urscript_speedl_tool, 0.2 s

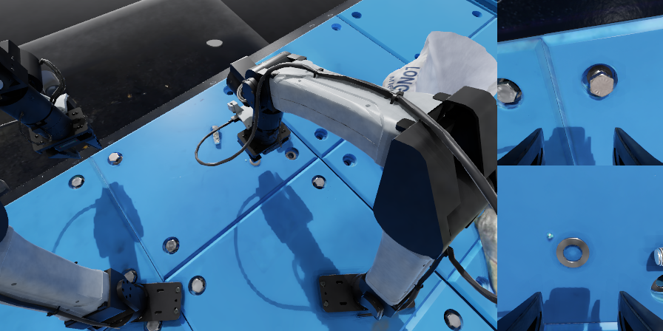R 39 505 254, -2 100 -2, 81 3 58, 51. L -375 477 247, 0 100 0, 86 0 51, 47. Camera 566, 2 92 40, 100 -2 0

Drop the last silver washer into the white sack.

speedl(in_tool([0.023, -0.014, 0.015, 0.00, -0.03, -0.04]), a=5) # right
rq_move(126) # right
speedl(in_tool([-0.001, 0.002, 0.000, 0.00, 0.00, 0.00]), a=5) # left
rq_move(130) # left
